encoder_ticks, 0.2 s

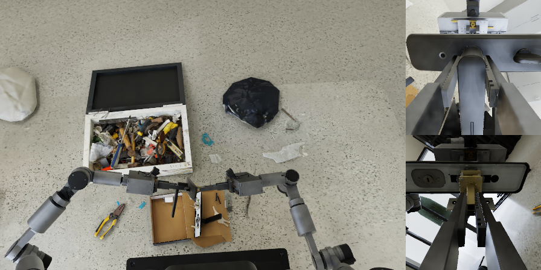R joints 124 -88 -102 -53 105 89 -35, 362 -1 380, -12 99 12, 51 17 -84, 7. L joints -116 -62 132 -107 -100 57 -1, 366 69 397, -9 -96 -25, -51 -17 84, 22. Camera 15 8 1428, 46 -1 -89, -5 -100 -1
3461,1048,888,1443,3248,3061,1646,7,723,1346,3555,833,914,2696,2037,22

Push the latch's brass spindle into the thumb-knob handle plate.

3464,1045,888,1445,3246,3059,1646,0,723,1345,3555,833,914,2696,2036,0
